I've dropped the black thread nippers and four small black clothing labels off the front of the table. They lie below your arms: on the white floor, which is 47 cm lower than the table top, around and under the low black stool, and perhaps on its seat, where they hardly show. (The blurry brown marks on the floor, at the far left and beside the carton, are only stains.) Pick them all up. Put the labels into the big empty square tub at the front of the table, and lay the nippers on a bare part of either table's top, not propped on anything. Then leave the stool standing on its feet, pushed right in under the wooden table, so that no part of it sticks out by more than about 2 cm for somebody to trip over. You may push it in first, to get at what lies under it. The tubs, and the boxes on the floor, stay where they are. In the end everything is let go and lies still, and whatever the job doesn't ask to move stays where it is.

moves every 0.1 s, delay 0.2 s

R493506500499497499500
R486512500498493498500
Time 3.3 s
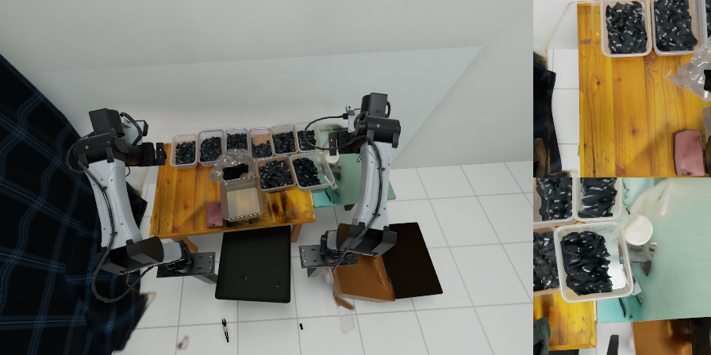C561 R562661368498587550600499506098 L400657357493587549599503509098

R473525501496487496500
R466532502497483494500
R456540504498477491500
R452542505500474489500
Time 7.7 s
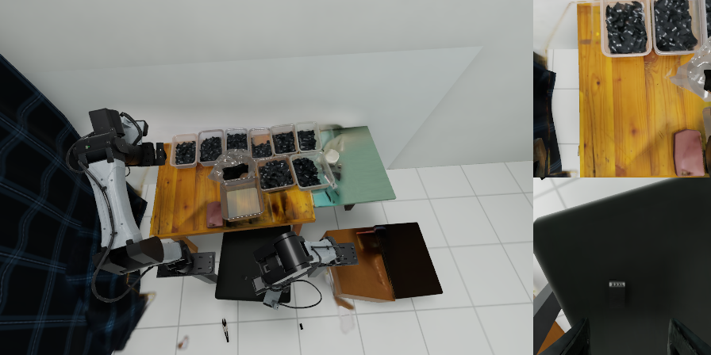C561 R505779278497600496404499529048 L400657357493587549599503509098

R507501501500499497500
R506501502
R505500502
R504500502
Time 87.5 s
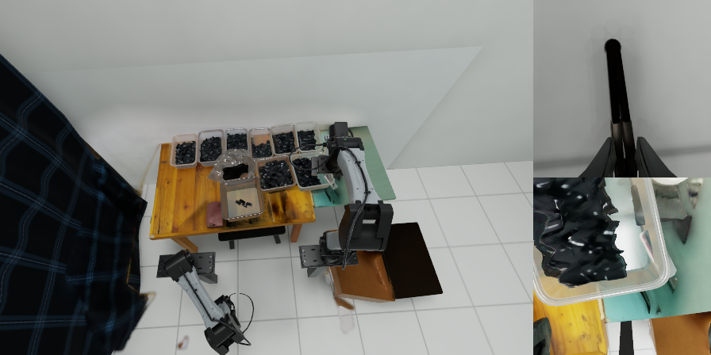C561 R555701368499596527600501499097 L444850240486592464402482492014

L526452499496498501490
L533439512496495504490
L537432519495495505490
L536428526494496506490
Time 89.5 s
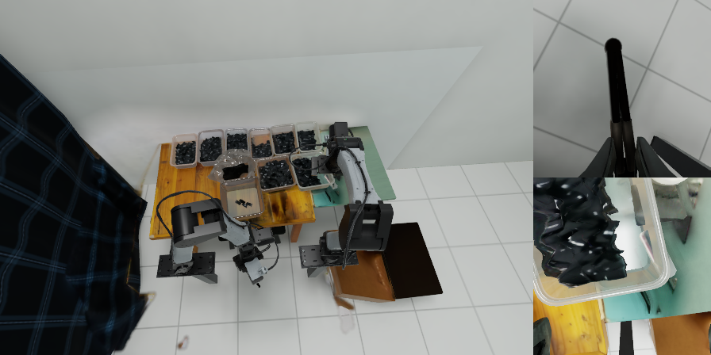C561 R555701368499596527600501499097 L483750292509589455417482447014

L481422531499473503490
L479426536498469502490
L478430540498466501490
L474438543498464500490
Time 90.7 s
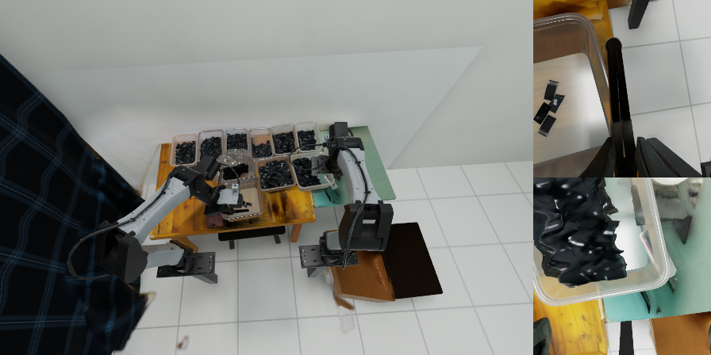C561 R555701368499596527600501499097 L457704339546589498509492401014

L440524522501462504490
L441526520503462505490
L441524521505461505490
L441522519506461506490
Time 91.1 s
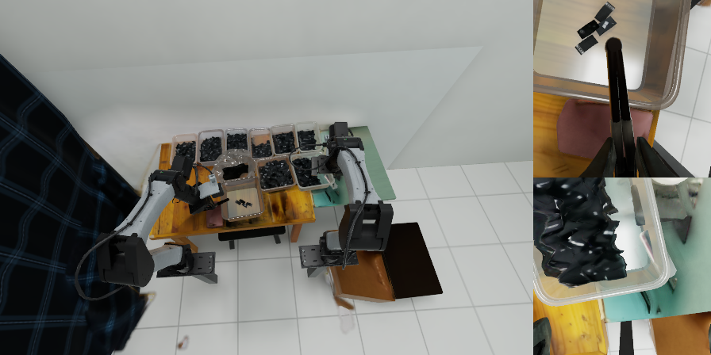C561 R555701368499596527600501499097 L438712343541591508544488411014

L440521519507460507490
L440523517507461507490
L440526515507461507490
L450525514508468507490
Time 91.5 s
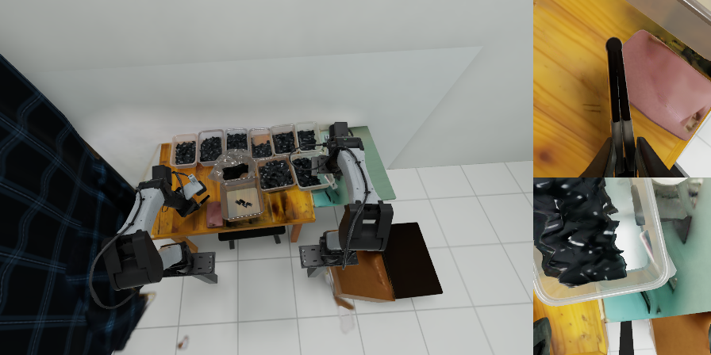C561 R555701368499596527600501499097 L419721344529593522576491436014

L460525513507475506490
L472522513507483505490
L478519512507487505490
L484513511507491504490
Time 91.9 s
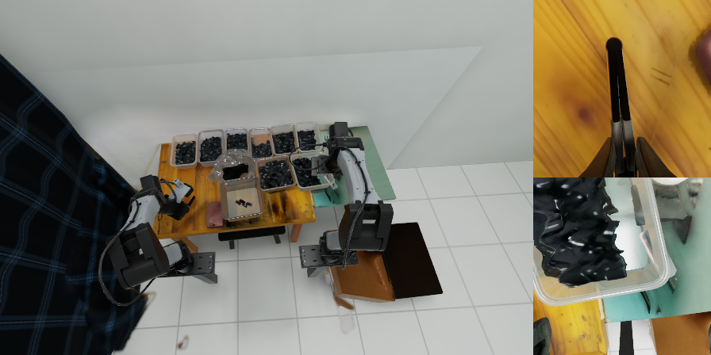C561 R555701368499596527600501499097 L408730344519594529591495458014

L487509510507493504490
L489505509506495503490
L491503508505496503490
L492501507505496503525
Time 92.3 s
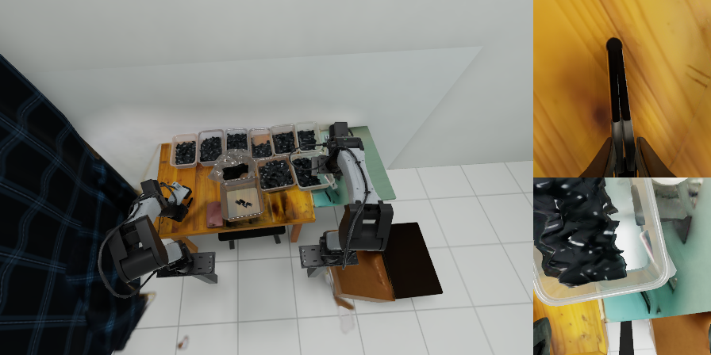C561 R555701368499596527600501499097 L406735345516594532593497462014

L493500505504496502525
L494499504504496502518
L494499504503496502500
L494499504503496502500
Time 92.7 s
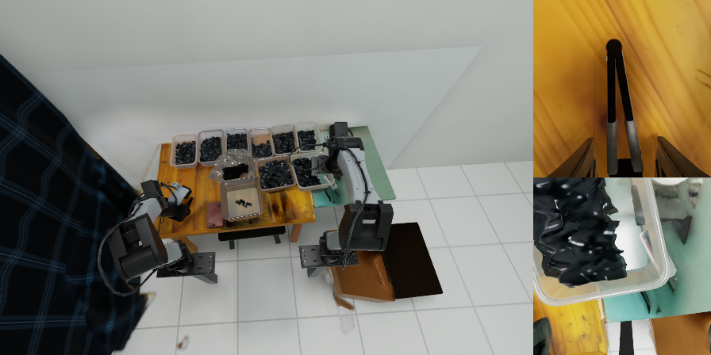C561 R555701368499596527600501499097 L406735345515593533593498462037

L494499503503496502500
L495499503503497502500
L495498502502498501500
L496497502
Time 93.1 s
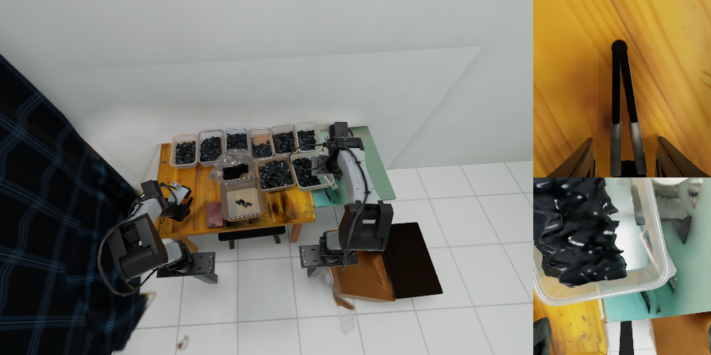C561 R555701368499596527600501499097 L405736346514593534593499465037

L498497502
L500497502
L500498502
hold
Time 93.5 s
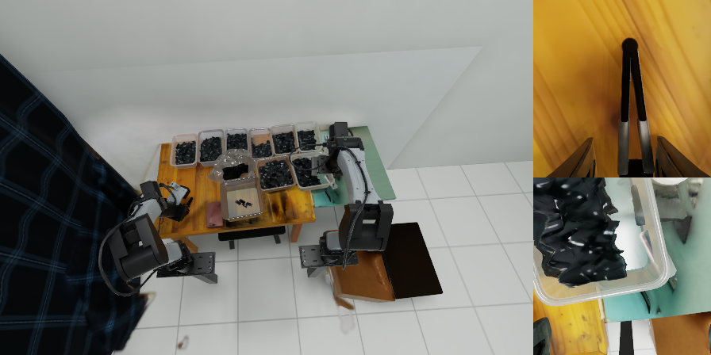C561 R555701368499596527600501499097 L404735346513593535594500466037

hold
hold
L500497501501500500521
L500494501501500500521
L500487502500500500512
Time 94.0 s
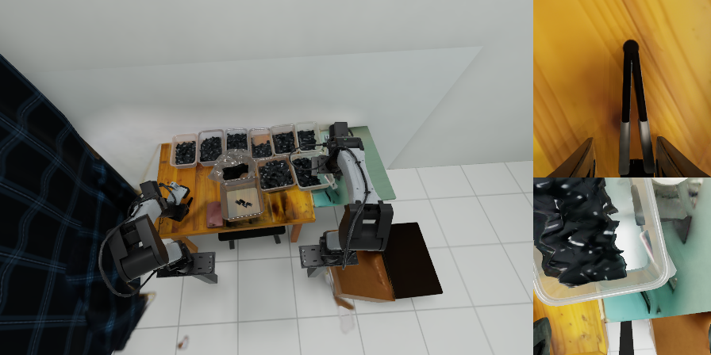C561 R555701368499596527600501499097 L404735346513593535594500466047

L500481502
L500469502498501500500
L501461500497501501500
L503461501494503502516
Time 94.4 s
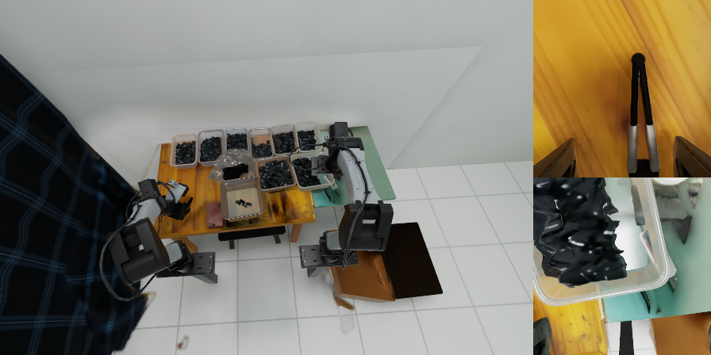C561 R555701368499596527600501499097 L402728349511591540594504466059

L507466501492506504516
L509466505488509507521
L509463508486510510513
L508464510486510512516
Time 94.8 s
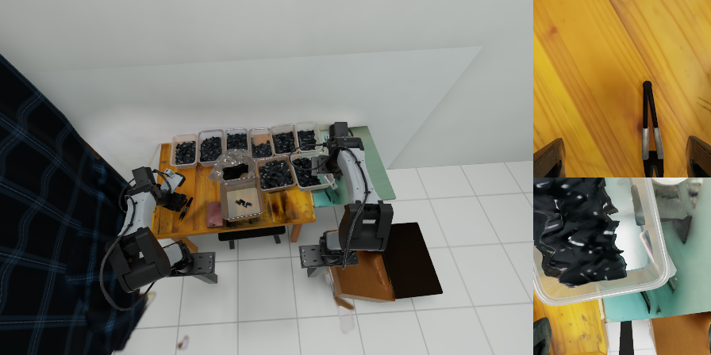C561 R555701368499596527600501499097 L403715353507592539591509461081

L506469507486509512510
L504480500485506510507
L502486497486505509500
L501493494488503507500
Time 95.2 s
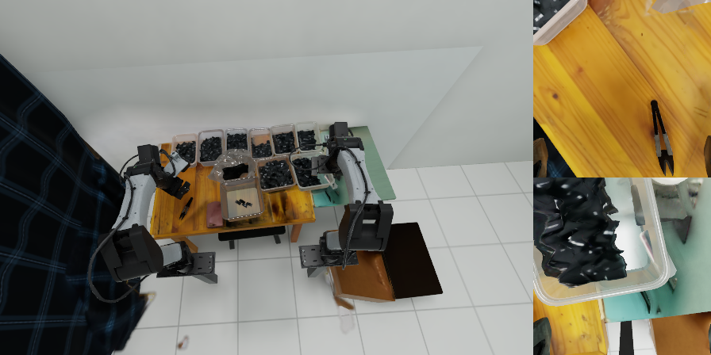C561 R555701368499596527600501499097 L406701362500594535584519450097

L501496493490503506500
L500500492491502504500
L500502493492501502500
L500503494494501501500
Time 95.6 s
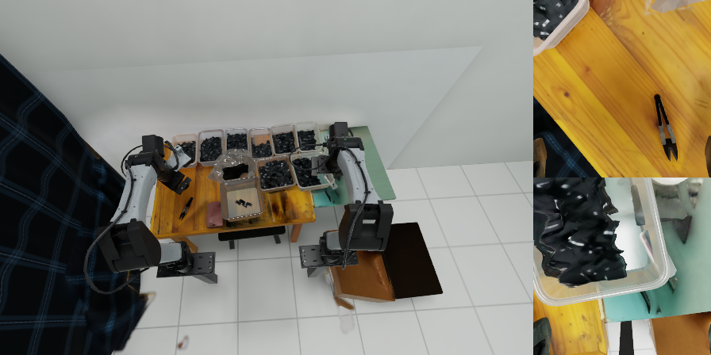C561 R555701368499596527600501499097 L407698363495595530582521446098

L501503494494501501500
L501502495495501501500
L501502495495501501500
L501502496496501500500
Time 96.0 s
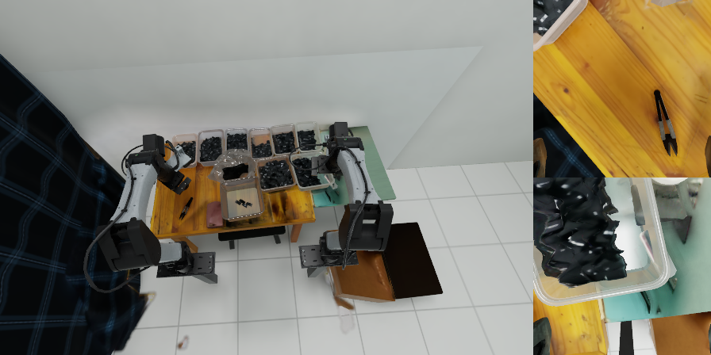C561 R555701368499596527600501499097 L407698362494596529581521446098

L501501498
hold
hold
hold
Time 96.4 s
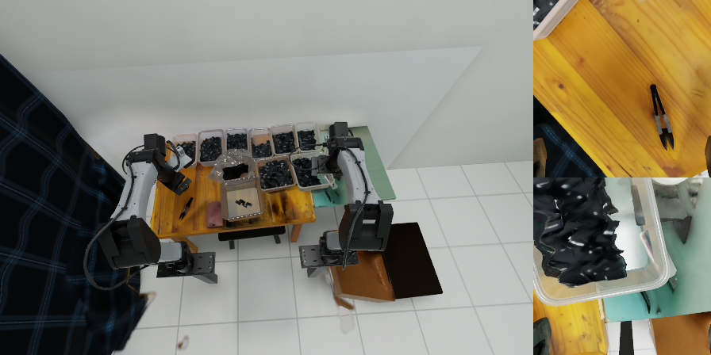C561 R555701368499596527600501499097 L407698362494597525581519445098

hold
hold
hold
hold
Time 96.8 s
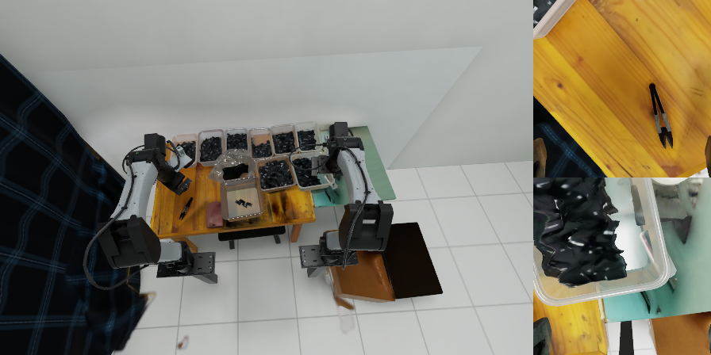C561 R555701368499596527600501499097 L407698362494597525581519445098

hold
hold
hold
hold
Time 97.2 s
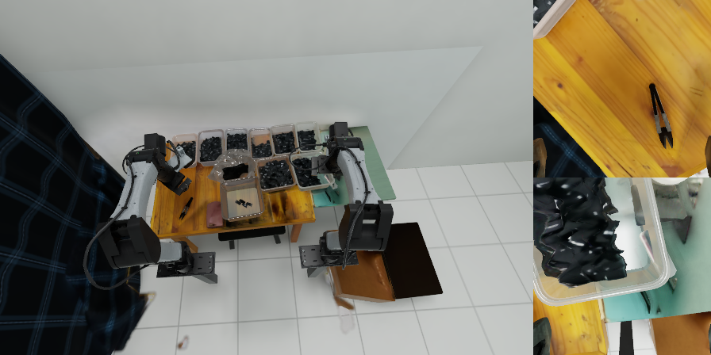C561 R555701368499596527600501499097 L407698362494597525581519445098

hold
hold
hold
hold
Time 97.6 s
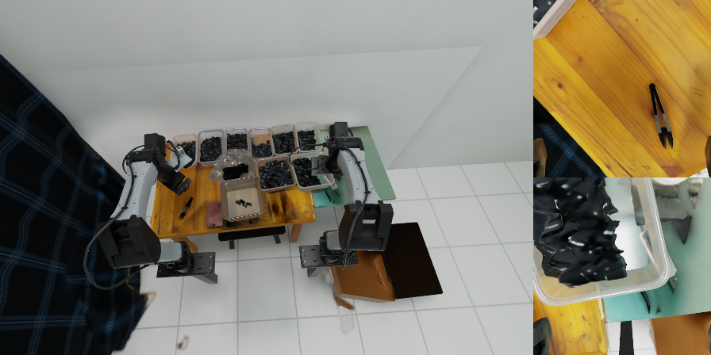C561 R555701368499596527600501499097 L407698362494597525581519445098

done
